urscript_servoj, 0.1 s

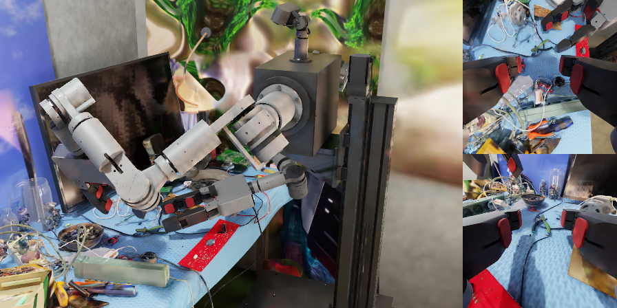R joints -73 109 133 68 -44 -93 -69, 381 171 57, 82 49 -28, 51 -86 0, 106. L joints -136 -54 105 -89 -83 112 54, 431 339 151, -3 -57 -82, -100 1 2, 106. Camera -420 1593 866, 35 -87 -34, -93 -37 0
servoj([-1.2658, 1.9063, 2.3234, 1.1892, -0.7752, -1.6145, -1.2059]) # right
rq_move(0) # right
servoj([-2.3792, -0.9486, 1.8333, -1.5553, -1.4451, 1.9577, 0.9397]) # left
rq_move(1) # left

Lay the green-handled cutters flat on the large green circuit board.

servoj([-1.2745, 1.9264, 2.3376, 1.1496, -0.7573, -1.5900, -1.2003]) # right
rq_move(0) # left
